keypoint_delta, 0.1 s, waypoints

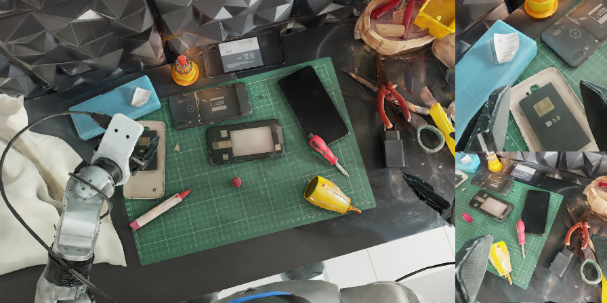R 273 585 92, -51 59 62, 80 6 60, 82. L -152 762 164, 33 65 68, 87 7 -48, 53. Camera 822, 0 99 17, 100 0 0

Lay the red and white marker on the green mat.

L494489452512523447525521481
